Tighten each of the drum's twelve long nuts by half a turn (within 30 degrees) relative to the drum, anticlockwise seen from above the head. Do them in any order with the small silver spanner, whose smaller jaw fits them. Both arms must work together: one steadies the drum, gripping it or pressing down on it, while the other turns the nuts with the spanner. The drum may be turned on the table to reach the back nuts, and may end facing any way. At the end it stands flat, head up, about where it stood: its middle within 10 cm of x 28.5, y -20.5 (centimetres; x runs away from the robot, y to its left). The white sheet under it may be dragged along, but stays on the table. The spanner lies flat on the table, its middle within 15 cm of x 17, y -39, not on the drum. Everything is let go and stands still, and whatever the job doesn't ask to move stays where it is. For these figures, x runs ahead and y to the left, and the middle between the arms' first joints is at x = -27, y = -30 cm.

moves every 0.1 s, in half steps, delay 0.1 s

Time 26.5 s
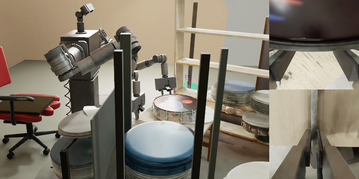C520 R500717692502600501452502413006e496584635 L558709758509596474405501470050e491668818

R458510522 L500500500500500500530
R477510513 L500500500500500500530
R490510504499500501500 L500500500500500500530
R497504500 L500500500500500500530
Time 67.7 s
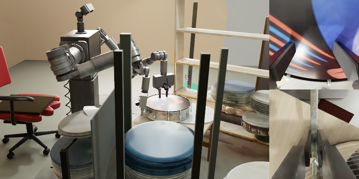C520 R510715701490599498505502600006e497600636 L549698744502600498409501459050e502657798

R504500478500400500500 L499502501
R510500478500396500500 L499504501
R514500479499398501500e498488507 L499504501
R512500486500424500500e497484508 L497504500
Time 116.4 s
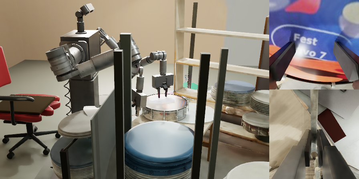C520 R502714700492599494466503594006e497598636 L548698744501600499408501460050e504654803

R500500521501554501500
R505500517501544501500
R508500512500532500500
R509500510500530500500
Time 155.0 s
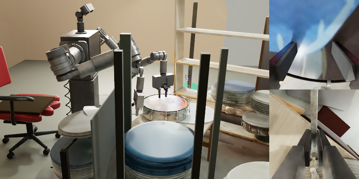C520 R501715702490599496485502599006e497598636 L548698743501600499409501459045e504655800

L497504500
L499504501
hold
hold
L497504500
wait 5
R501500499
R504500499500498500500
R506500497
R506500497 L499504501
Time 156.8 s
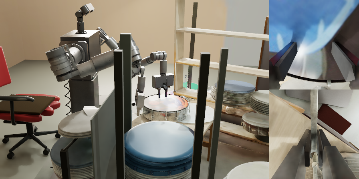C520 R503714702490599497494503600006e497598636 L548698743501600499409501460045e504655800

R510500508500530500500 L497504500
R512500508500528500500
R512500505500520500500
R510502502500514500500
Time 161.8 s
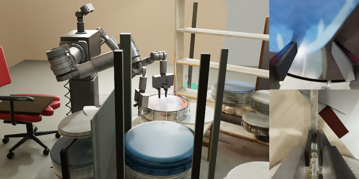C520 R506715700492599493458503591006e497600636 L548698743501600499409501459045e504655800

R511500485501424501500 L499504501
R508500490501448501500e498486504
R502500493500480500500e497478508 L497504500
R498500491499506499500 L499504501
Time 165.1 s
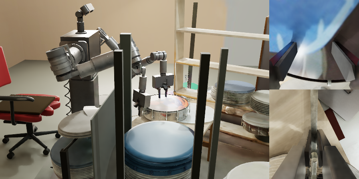C520 R507714698493599492441503580006e497600636 L548698743501600499409501459045e504655800

R508500490500448500500e498488504
R498500491500482500500e497476506
R492500488500510500500 L499502501
R488498484497516503500
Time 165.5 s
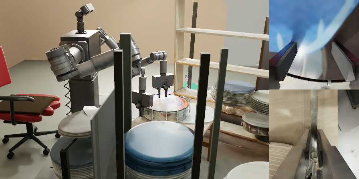C520 R508714696496600491421503561006e497597636 L548698743501600499409501459045e504655800

R487498479494518503500e497480503
R494498473493512504500e497480506 L499504501
R505496466491508505500 L499504501
R516498464494508503500
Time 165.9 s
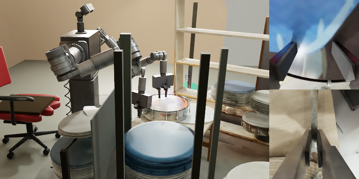C520 R505714691492599487427503569006e497594635 L548698743501600499409501459045e504655800

R522500461497508500500
R529500460501510499500e503476476
R536500462506510497500e503474473
R539498465506508495500
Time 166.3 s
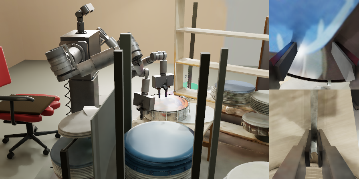C520 R509714685490599487432503573006e498593632 L548698743501600499409501459045e504655800

R534500472506508495500 L499502501
R526500482504506496500
R519500491 L499504501
R509500498 L499504501
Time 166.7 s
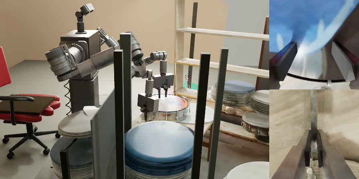C520 R517714679494599491435503576006e499590626 L548698743501600499409501459045e504655800

R501500501e497492508
Re497492508
R501500499
L499502501
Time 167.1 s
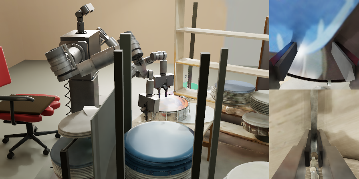C520 R518714678494599491436502577006e498589626 L548698743501600499409501459045e504655800

L497502500
L497504500
L499504501
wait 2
R503500500
R506500500
R506500500
R506500500 L497504500
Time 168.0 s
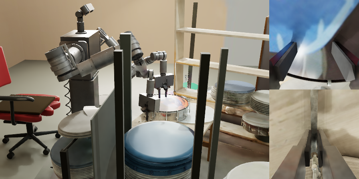C520 R519714679494599492436503577006e498589626 L548698743501600499409501459045e504655800

R501500504500510500500 L499502501
R500500508500520500500
R502500511500526500500 L499504501
R504500513500530500500 L497504500
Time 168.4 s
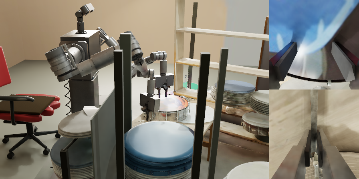C520 R519714680493599492444503583006e498589627 L548698743501600499409501459045e504655800

R505500512500530500500 L497504500
R508500512500528500500
R509500510500520500500 L499502501
R510500508500514500500 L499502501
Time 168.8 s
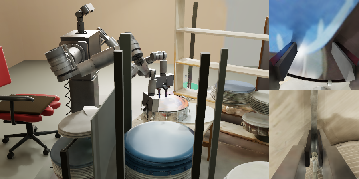C520 R520714682491599494462502592006e498590629 L548698743501600499409501459045e504655800

R506500503500506500500 L499504501
L499504501
L499504501
L497504503
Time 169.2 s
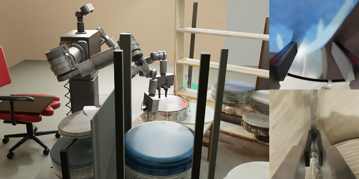C520 R520714683490599494467503595006e498591629 L548698743501600499409501459045e504655800

L496502501
hold
L499504501
L499504501
R500500497501480499500 L499504501
R502500493501458499500 L499504501
R506500486500428500500 L497504500
R514500482500404500500 L497504500
R518500487500400500500
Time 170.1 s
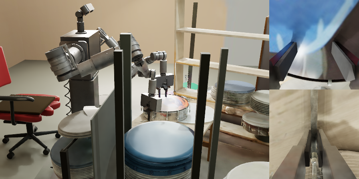C520 R522714680495599491430503571006e498592628 L548698743501600499409501460045e504655800

R519500488500402500500e500494497 L499504501
R516500494500426500500e499490501 L499502501
R513500496500450500500 L499502501
R506500495500480500500 L497504500
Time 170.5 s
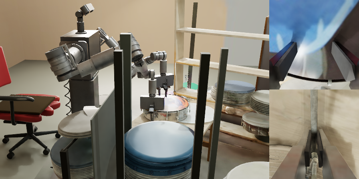C520 R526714678501599490401503514006e499591627 L548698743501600499408501460045e504655800

R498500491500506500500 L497504500
R494500487500524500500 L499504501
R489500485500536500500 L499504501
R482500489500548500500 L497502500
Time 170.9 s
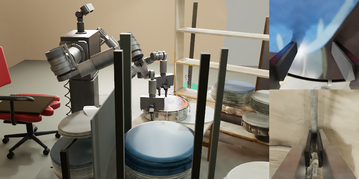C520 R526714677501600491402503517006e499591626 L548698743501600499409501460045e504655800

R475500496500560500500 L497504503
R476498506499564501500e495484515 L499504501
R478498512499566501500e495486518 L497504500
R488500516499560499500 L499504501
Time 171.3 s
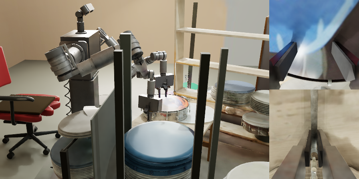C520 R520714677495599491423502563006e498588627 L548698743501600499408501460045e504655800

R493500519500554500500 L499502501
R498500518500542500500
R502500514500532500500 L497504500
R504500513500530500500 L497504500
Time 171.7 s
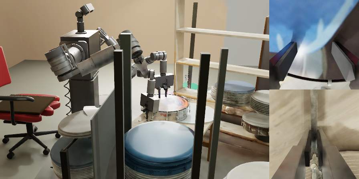C520 R519714681492599493452502588006e498588630 L548698743501600499408501460045e504655800

R505500512500530500500e503514497
R508500509500522500500e503518494 L499504501
R508500509500512500500
R504500504 L497502500
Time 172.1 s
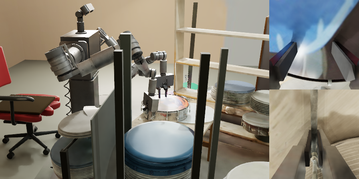C520 R520714683491599494468503595006e498589630 L548698743501600499409501460045e504655800

L497502500
L499504501
L499504501
hold
L499504501
L499504501
L497502500
R500500494500480500500 L496502501
R502500490501458501500 L499504501
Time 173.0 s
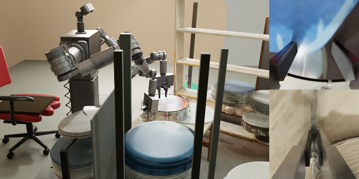C520 R520714683491599494467503594006e498590630 L548698743501600499409501460045e504655800

R508500485501426501500 L497504500
R514502479500400500500 L497504500
R518502484500396500500
R522500488500396500500 L499504501
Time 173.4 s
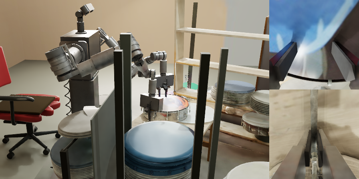C520 R523714679496599490417503556006e498591628 L548698743501600499409501459045e504655800

R517500492500422500500
R510500496500450500500e499490501
R503500494500480500500e498486504 L497502500
R502500490500506500500
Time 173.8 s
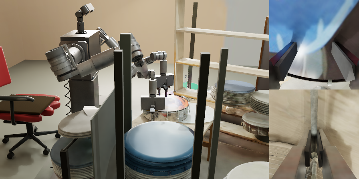C520 R527714678502599490400503508006e499591626 L548698743501600499409501459045e504655800

R494500487500522500500 L499504501
R489500485500536500500 L499504501
R482498489499548501500
R475500496500560500500
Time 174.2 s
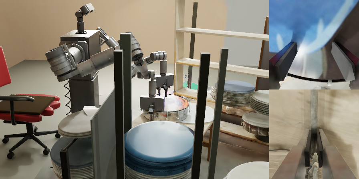C520 R525714676499600490404502529006e499590626 L548698743501600499409501460045e504655800

R476500506500564500500 L497502500
R475498511499566501500 L497502503
R485498516500560500500 L499504501
R493500519500554500500
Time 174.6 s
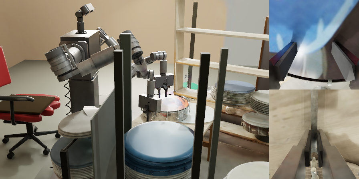C520 R519714678494599492430502572006e498588627 L548698743501600499409501460045e504655800

R499500517500542500500
R502500514500532500500 L499502501
R502500511500530500500
R505500512500528500500 L497504500
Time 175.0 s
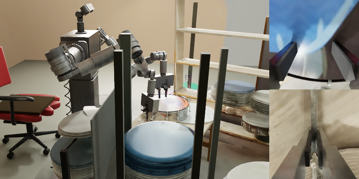C520 R519714681491599494457502590006e498588630 L548698743501600499409501460045e504655800

R508500509500520500500e503518497 L497504500
R508500506500512500500e505520493
R501502504500506500500 L499502501
L499502501
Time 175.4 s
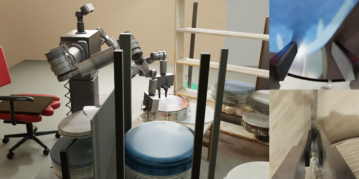C520 R521714683491599495469502595006e498589630 L548698743501600499409501460045e504655800

L499504501
L499504501
L497504500
L497504503
L499504501
L499504501
R502500496500478500500 L499502501
R503500492499458501500 L497502500
R508500488499428501500 L497504500
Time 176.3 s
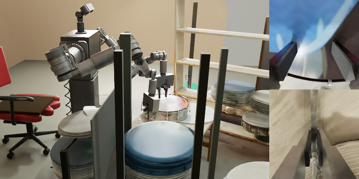C520 R521714682492599493458503591006e498590629 L548698743501600499409501460045e504655800

R514500482501402501500 L499504501
R518500484501398501500
R522500488501396499500 L497504500
R516500494500424500500e500492497 L497504500
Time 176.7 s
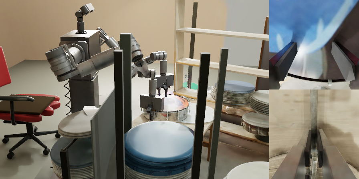C520 R525714678498599489407503538006e499592627 L548698743501600499409501460045e504655800

R510500496500450500500e497490503 L499504501
R508500490500482500500 L499502501
R498498483500510500500 L497502500
R498498480497516500500 L497504500
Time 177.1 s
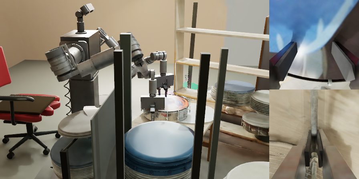C520 R527714678502600490401503510006e499591626 L548698743501600499409501460045e504655800

R500498473494516500500 L499504501
R510498472492512500500 L499504501
R520498471489508499500 L499504501
R535500476494506500500 L497504503
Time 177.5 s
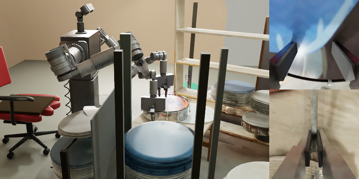C520 R528713671500599485402504520006e499590626 L548698743501600499408501460045e504655800

R545500478497506500500 L497502503
R549502480503508500500
R555504486506506500500 L499504501
R550504490507506499500 L499504501
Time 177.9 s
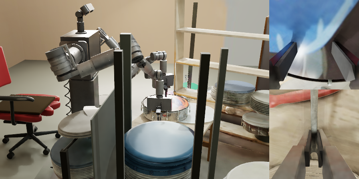C520 R538713667500599484403504524006e499593625 L548698743501600499408501460045e504655800

R544504498510506499500 L499504501
R531504499507506502500 L499504501
R520504501
R508502503
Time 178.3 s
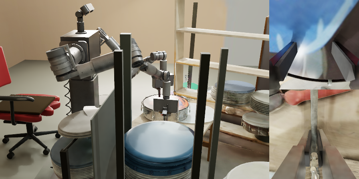C520 R547713666500599489404503528006e500598623 L548698743501600499408501460045e504655800

R501502504 L499504501
hold
hold
L497502500
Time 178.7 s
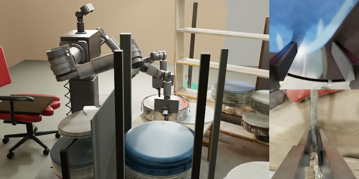C520 R547714667500599489404503528006e500600624 L548698743501600499408501460045e504655800

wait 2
L499504501
L499504501
L499502501
R496498504501510499500
R491498508501520499500 L499504501
R491498511500524500500 L499504501
R495500512500528500500 L499504501
R496500514500530500500
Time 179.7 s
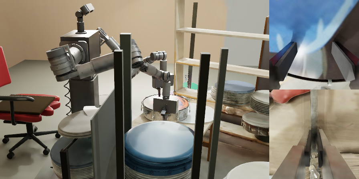C520 R545714669498599490410502543006e499600625 L548698743501600499408501460045e504655800

R498500515500530500500 L497502503
R501500513500520500500
R504502510500512500500 L499504501
R503502506500506500500 L497504500
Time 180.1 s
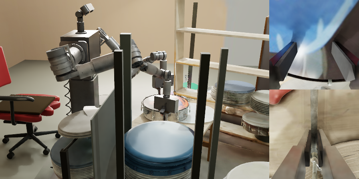C520 R545713671496599491419503559006e499600627 L548698743501600499408501460045e504655800

L499504501
L499504501
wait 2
L499504501
L499504501
L499504501
R503500497500480500500
R506498495500458500500 L499502501
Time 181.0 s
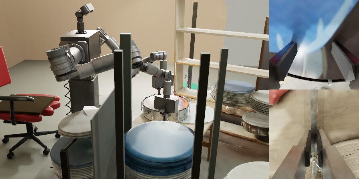C520 R546714671496599490418503557006e499601628 L548698743501600499409501460045e504655800

R515500492500428500500 L499502501
R522500491500404500500 L499504501
R521500497500402500500 L499504501
R523500501500400500500
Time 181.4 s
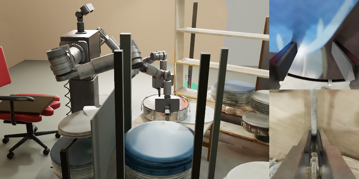C520 R550714670503599490400503500006e499601626 L548698743501600499409501460045e504655800

R518500502500424500500 L499502501
R511500503500452500500e500492500 L497504503
R507500499500482500500e500490506 L497504500
R505500490500506500500
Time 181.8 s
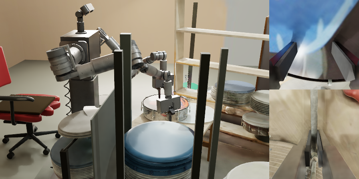C520 R553714671508599493412503452006e500601624 L548698743501600499409501460045e504655800

R501500486500522500500 L499504501
R498500483500534500500
R490500480499548501500
R480500481499560501500
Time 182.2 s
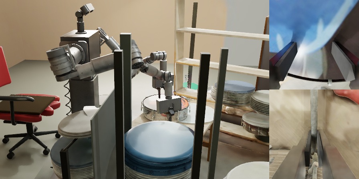C520 R552714669505600492404503472006e499600624 L548698743501600499409501460045e504655800

R476500492499564499500 L497502503
R473500497500566500500
R477498504500560500500
R482498510500554500500e496492520 L499504501
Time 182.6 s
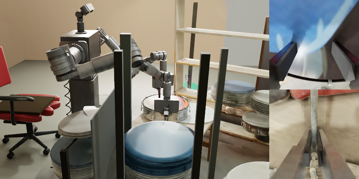C520 R547715667500600490403502522006e499598625 L548698743501600499408501460045e504655800

R488500514500542500500 L499504501
R495500512497532500500 L499504501
R498500513499528501500 L499504501
R498500513500528500500 L499504501
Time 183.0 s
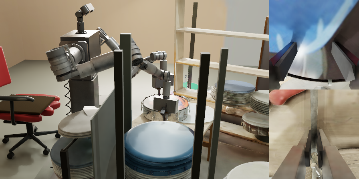C520 R545714669498599490413503549006e499597628 L548698743501600499408501460045e504655800

R499502511500520500500 L499504501
R501500510500512500500
R503500506 L499504501
Re502508496
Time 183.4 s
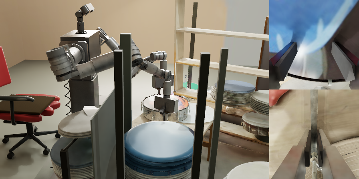C520 R545714672496599490423503563006e498598630 L548698743501600499408501460045e504655800

L499502501
L497502503
L499504501
hold
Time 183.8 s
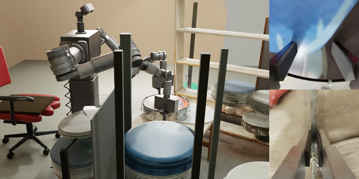C520 R546714672496599490423503563006e498599630 L548698743501600499409501460045e504655800

L499502501
L497502503
R500500497500478500500 L499504501
R503500494500456500500 L499504501
R515500492500426500500
R522502491500402500500
R524500497500398500500
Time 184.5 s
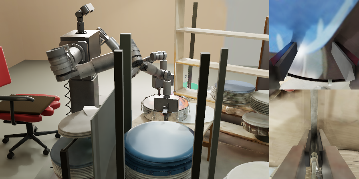C520 R548714670501599489403503522006e499599628 L548698743501600499408501460045e504655800

R524500500500396500500
R518500502500422500500
R511500503500448500500
R507502499500480500500
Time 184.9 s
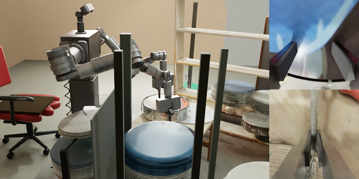C520 R553714671508599492410503456006e499600625 L548698743501600499408501460045e504655800

R505502490500506500500 L497504500
R501500486499524501500
R498500483499536501500e500490506
R490500482500548500500
